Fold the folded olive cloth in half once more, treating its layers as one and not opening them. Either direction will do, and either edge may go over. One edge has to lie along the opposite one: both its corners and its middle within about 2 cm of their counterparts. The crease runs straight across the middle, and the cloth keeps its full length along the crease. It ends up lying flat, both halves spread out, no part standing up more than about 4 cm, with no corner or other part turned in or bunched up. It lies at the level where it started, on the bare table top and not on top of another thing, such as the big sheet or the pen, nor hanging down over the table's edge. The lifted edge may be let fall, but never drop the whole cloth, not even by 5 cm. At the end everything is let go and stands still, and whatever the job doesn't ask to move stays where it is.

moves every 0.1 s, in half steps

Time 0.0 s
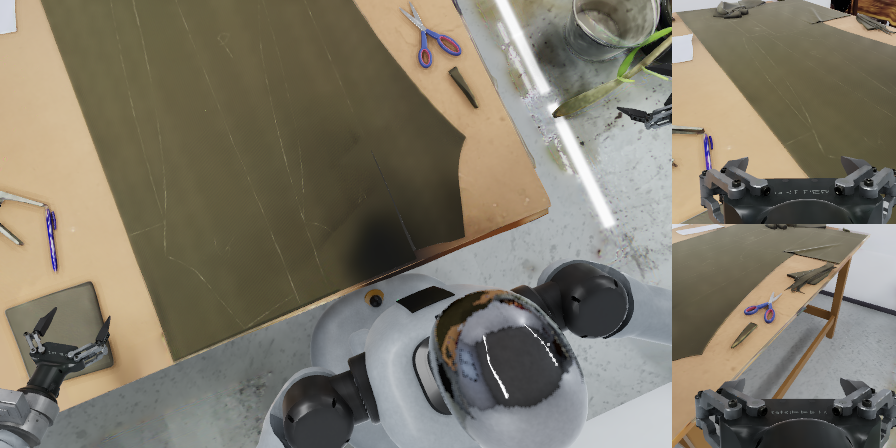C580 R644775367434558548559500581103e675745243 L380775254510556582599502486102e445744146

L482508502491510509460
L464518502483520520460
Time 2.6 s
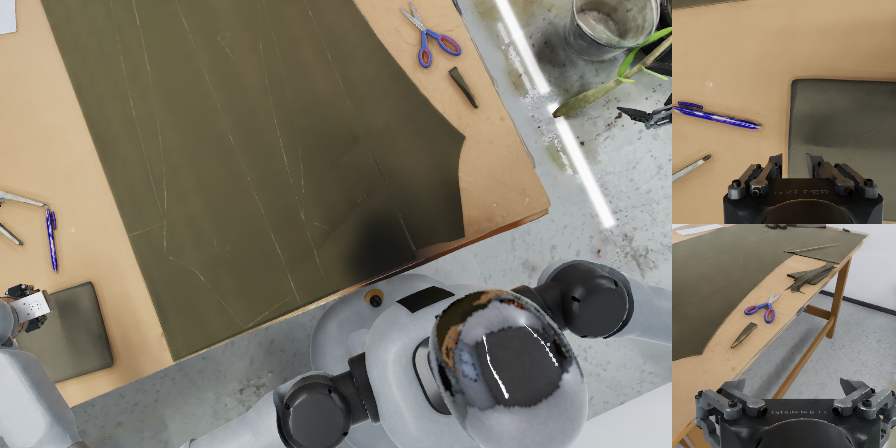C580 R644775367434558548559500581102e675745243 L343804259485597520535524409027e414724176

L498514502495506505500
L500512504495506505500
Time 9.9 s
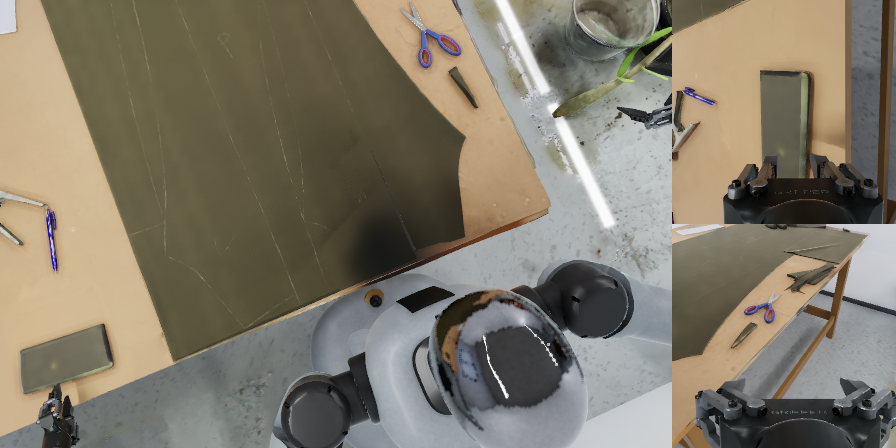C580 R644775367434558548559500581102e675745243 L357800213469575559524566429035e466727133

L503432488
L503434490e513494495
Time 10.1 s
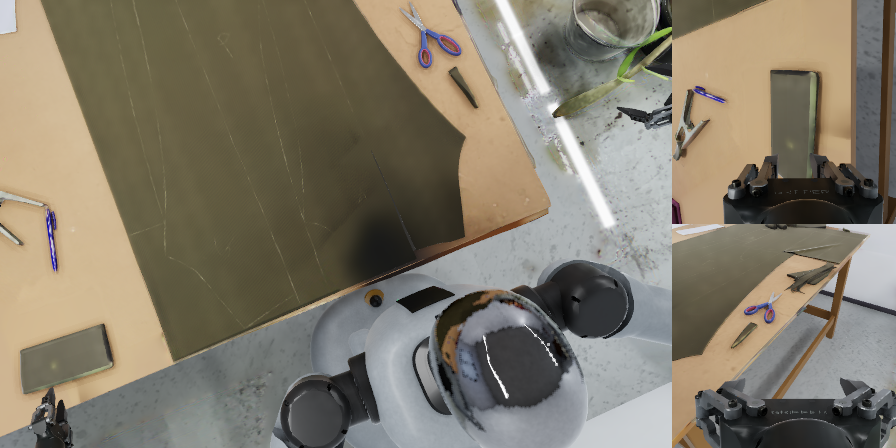C580 R644775367434558548559500581102e675745243 L357794212469575558524566429035e467725132

L500460496e508508499
L498484500
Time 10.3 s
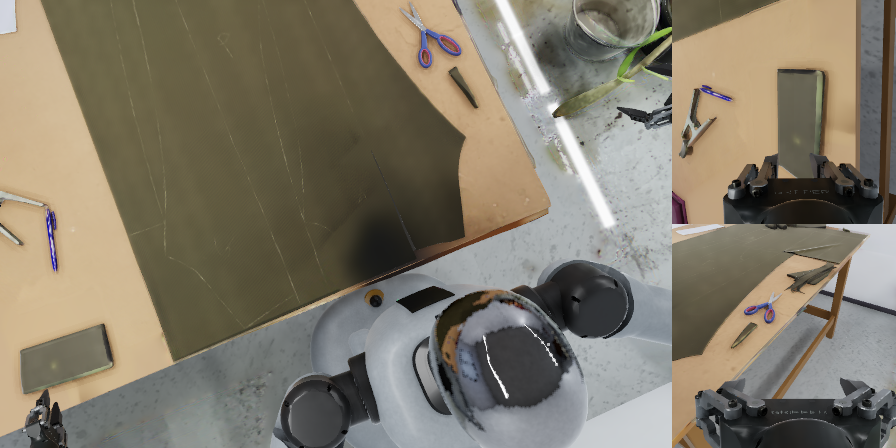C580 R644775367434558548559500581102e675745243 L357790212468575558524566429035e467725132

hold
hold
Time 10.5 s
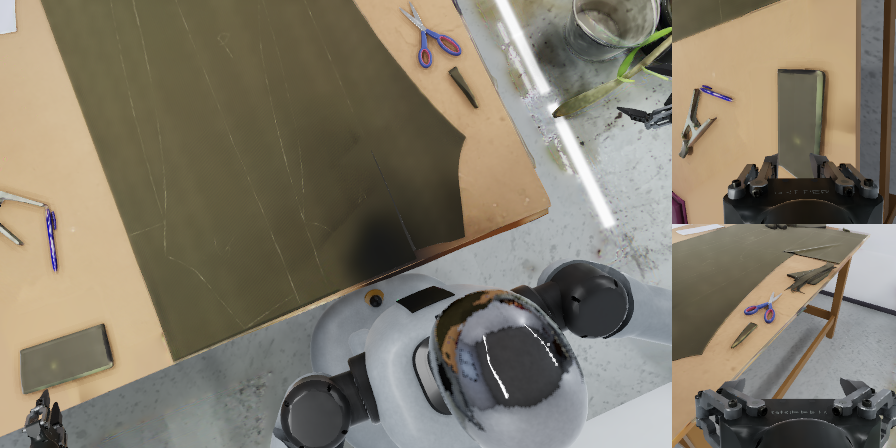C580 R644775367434558548559500581102e675745243 L357790212468575558524566429035e467725132

hold
hold
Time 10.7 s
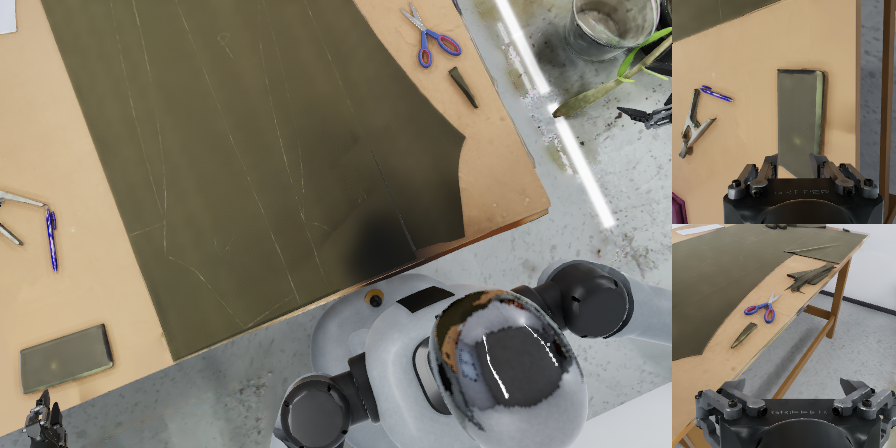C580 R644775367434558548559500581102e675745243 L357790212468575558524566429035e467725132

hold
hold
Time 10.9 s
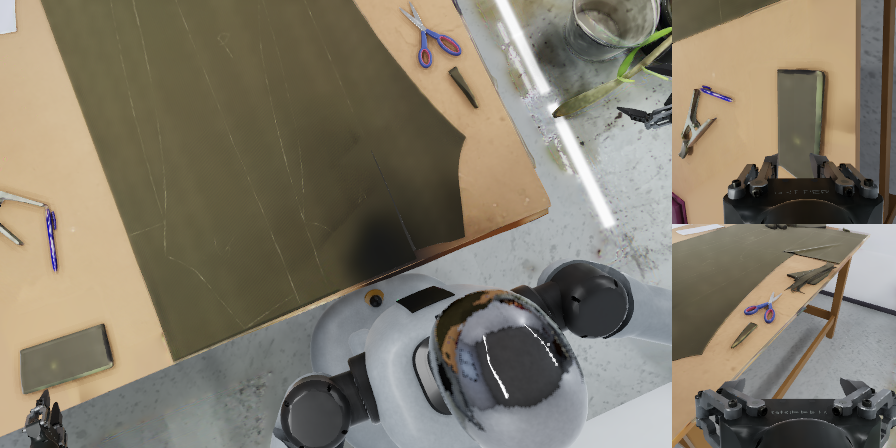C580 R644775367434558548559500581102e675745243 L357790212468575558524566429035e467725132

hold
hold
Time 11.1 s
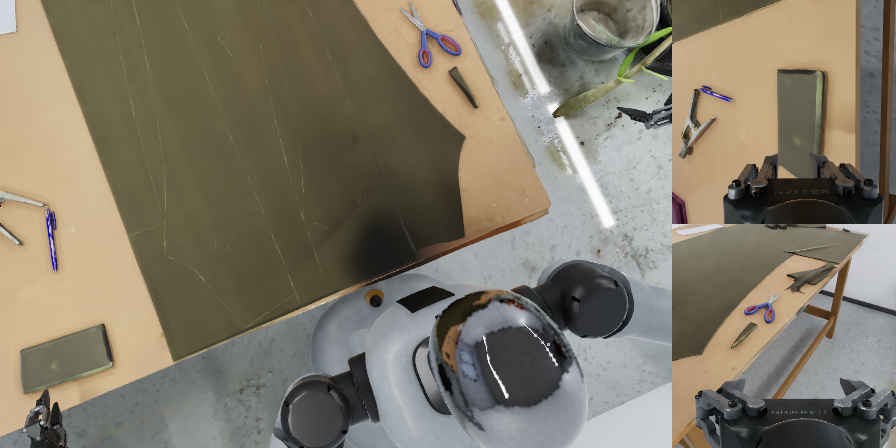C580 R644775367434558548559500581102e675745243 L357790212468575558524566429035e467725132

hold
hold
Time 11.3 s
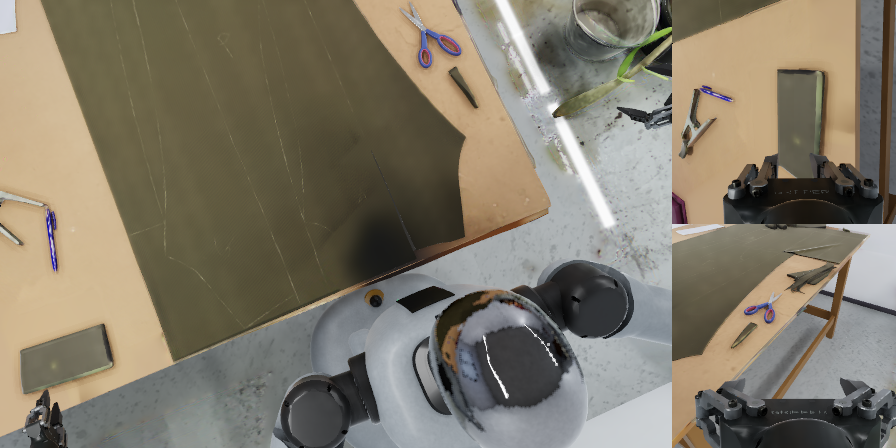C580 R644775367434558548559500581102e675745243 L357790211468575558524566429035e467725132

hold
hold
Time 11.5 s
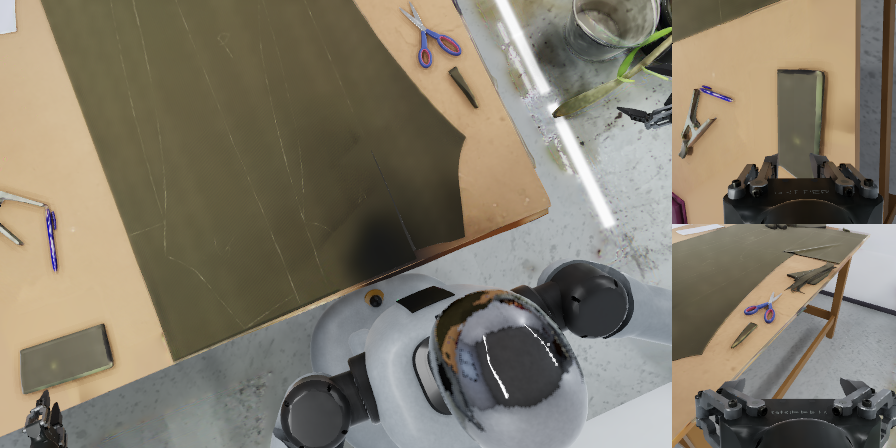C580 R644775367434558548559500581102e675745243 L357790211468575558524566429035e467725132

done
